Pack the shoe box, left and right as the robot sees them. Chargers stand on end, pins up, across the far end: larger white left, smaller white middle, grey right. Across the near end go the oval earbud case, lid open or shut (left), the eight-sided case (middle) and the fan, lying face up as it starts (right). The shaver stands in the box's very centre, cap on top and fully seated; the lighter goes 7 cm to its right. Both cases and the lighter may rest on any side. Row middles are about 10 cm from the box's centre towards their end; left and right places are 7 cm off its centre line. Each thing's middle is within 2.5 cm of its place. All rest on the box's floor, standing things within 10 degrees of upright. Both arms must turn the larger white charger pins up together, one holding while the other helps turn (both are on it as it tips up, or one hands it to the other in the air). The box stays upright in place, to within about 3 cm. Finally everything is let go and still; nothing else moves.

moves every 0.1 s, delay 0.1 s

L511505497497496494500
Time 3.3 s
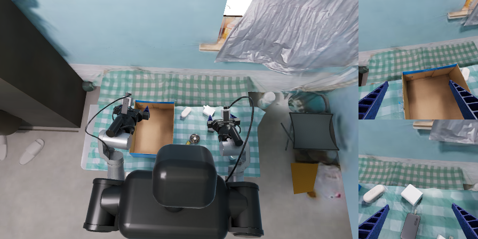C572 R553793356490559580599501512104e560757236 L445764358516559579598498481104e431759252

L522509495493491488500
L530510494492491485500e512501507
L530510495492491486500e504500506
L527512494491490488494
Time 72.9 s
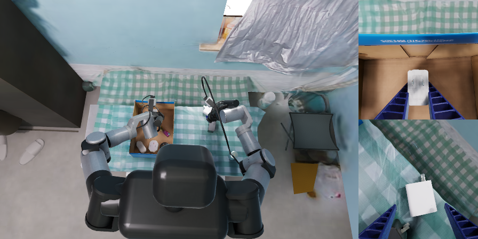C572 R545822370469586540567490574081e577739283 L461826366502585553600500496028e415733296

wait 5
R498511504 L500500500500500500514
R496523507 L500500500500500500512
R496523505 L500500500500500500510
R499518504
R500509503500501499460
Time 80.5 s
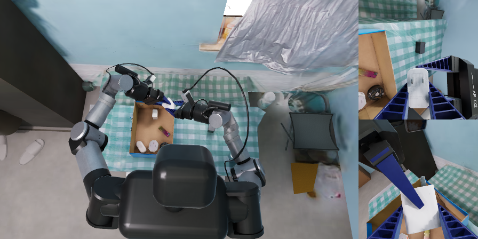C572 R483770359415537539552539576055e571748274 L485770360571571498571429498029e410717305

R502499500500501500526 L498501501
R504499498500500499521 L496501502
R508500497 L493502503
R516498494 L487503506499498502490
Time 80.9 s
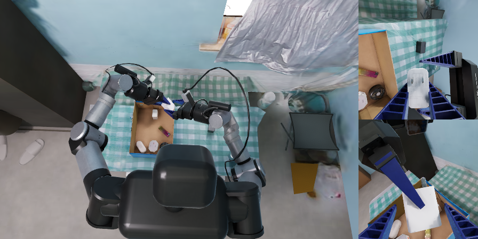C572 R484769359415536539552539576080e572748274 L484771360570571498571430497029e410717304

R522495491498501498500 L482504508499497503490
R528501490493503494500 L479510507499493509490
R531507490489505491500 L478516503498490514490
R531514492488506490500 L481517499498490515490
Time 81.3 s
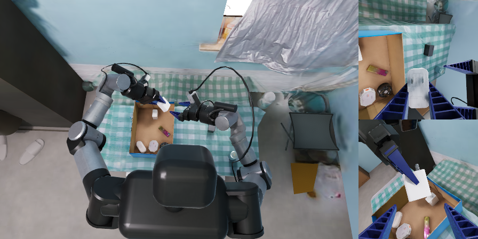C572 R494769355420546539558543569080e579746272 L476775362561579502579439506029e408715304

R529519494489506489500 L481518498498490515490
R527522495489506489500 L481518498499490515490
R525524495489507490500 L482518499500489515490
R525526496489508490500 L482517499501489514490
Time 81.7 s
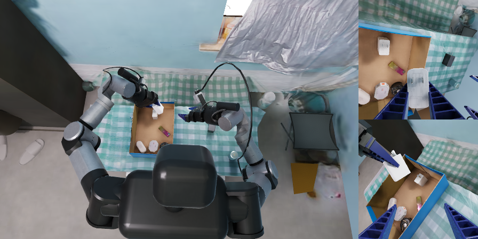C572 R505777352431563537570545555080e583743273 L467783362541591509588458522029e405713303

R524527496489508489500 L482517498502489514490
R524528497489508489500 L482518499502489514490
R524528497490508489500 L483518499502489514490e503506499
R525528497490509489496 L483517499503488514490e504508499
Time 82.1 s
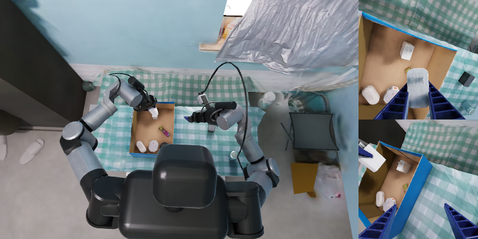C572 R513787351444575534581543540080e583742275 L460790362521596516590474535029e404713302

R524528497490509489500 L486518497503488512490
R524528497491510489495 L484519498504489512490
R523527496492510489500 L483520499505489513490
R524527496492510489500 L484521500505488513490
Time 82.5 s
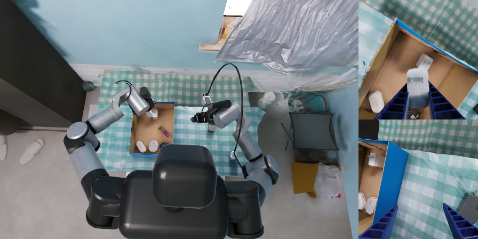C572 R524799350463588529592532520074e581741277 L452798362496597526584490553029e407717303

R524527496492510489500 L485521500505488512490
R525527496492511489495 L484521504506488512490
R525526496493511489495 L483521506507488513490
R526524496494511488495 L487522508508488513490
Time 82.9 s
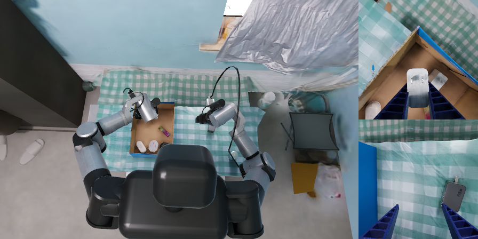C572 R533808349479595524598521504071e579741279 L447806363477592531576497564029e413721303

R525523495495511489500e488504503 L490521509508488512490
R516514496497506493500e491504501 L493512506505493507490
R511509496497504495500 L494513504502497503490
R512508499498504495500 L494516505
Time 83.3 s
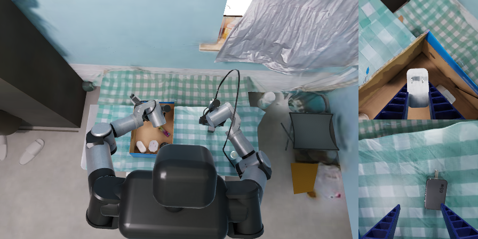C572 R541816348494598520599508490068e575742281 L444813366462585536568499573029e423727304

R511507498498504496500 L496518501
R509506498498503497500 L495513502
R507505498499502497500 L497511501
R507505498499502497500 L497509502
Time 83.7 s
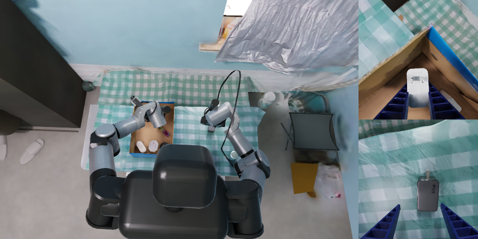C572 R544818347499598519599504485068e574742282 L444820366462585536568499574029e425729303

R506504498 L497507502
R505503498499502498500 L496506501
R505503499 L497506501e504507496
R505503499499501498500 L497506501e505507496
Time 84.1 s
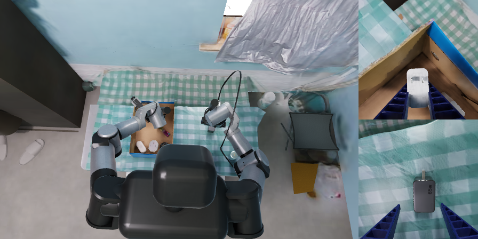C572 R545819347501598517599502483068e574742282 L443822366462585536568500573029e427731303

R506503499 L497506501
R504502499 L497503501
R503502498 L497501501
R503502498 L498500501
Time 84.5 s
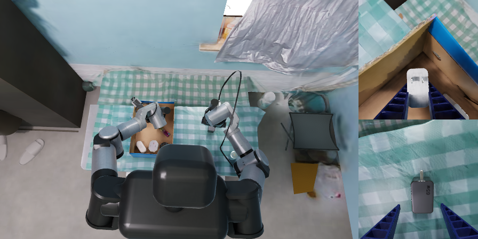C572 R545819347502599517598501483068e573742282 L443824366462585536568500574029e428732302

R503502499 L498500501
R503501499 L498500501
R503501499 L498500501
R502501499
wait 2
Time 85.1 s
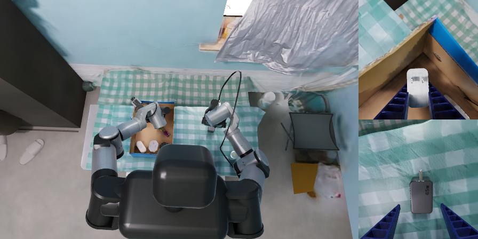C572 R546820347502599517598501483068e573742282 L443824367461585536567500574029e428732302

R502510500 L499500500500500501514
R502520501 L500500500500500500512
R500522500 L500500500500500500510
R499519500
R499515501
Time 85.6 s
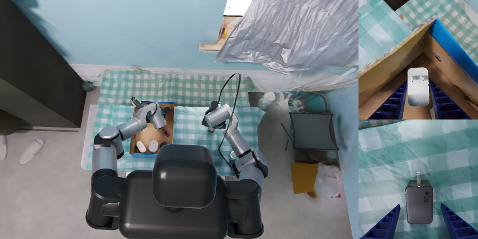C572 R547828347503599517598500483068e571743282 L443824367461585536567500574040e428732302

R499512502
R499506502500501499460
R498502501500501499460
R497500501500500500460
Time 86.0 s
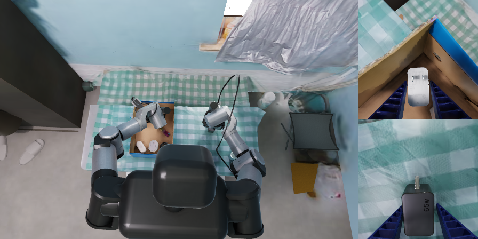C572 R547831348504599517598499482041e570743282 L443824367461585536567500574040e428732302

R499500500500500501461
R499500500500500501461
R499500500500500501460
R495485500501498502490 L503484498499501499500
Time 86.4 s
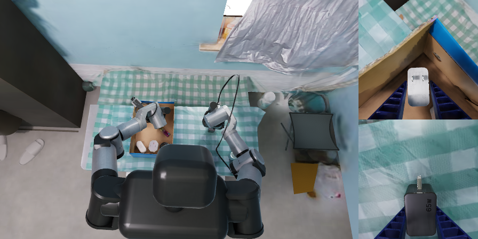C572 R547831348503599517598500482041e570743282 L443824367461585536567500574040e428732302

R491469499501497503490 L506469495498503499500
R484466501504492507490 L512466496495509496500
R477471501506487510490 L516471493492513493500
R476475498506487511490 L513471494492514493500
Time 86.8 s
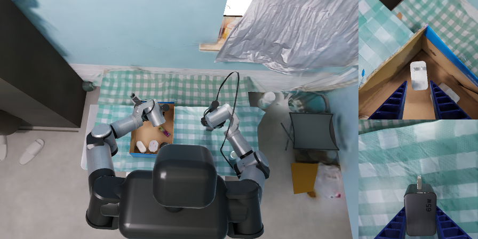C572 R541819347492598520599509494041e575743280 L446812363469589532575503566040e420726303

R474474500507487511490 L515472493492514493500
R474476499508487510490 L515472493493514493500
R473476499509487511490 L515473493494515492500
R473477498509487511490 L515473492494515492500e486492497
